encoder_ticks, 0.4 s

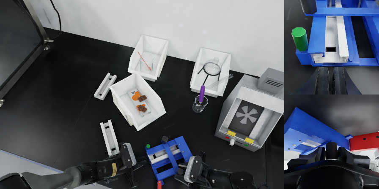R joints 6 109 -60 60 54 -116, 336 -103 67, 8 71 -70, -99 10 -1, 22. L joints -26 111 -38 39 -38 -19, 342 42 29, 53 -67 -52, -79 -62 -1, 3. Camera 171 -8 790, 51 16 -84, 30 -95 1
2117,3287,1361,2731,2660,726,22,1752,3309,1611,2489,1612,1830,3

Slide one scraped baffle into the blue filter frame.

2116,3288,1360,2732,2662,729,0,1714,3363,1521,2455,1644,1821,3
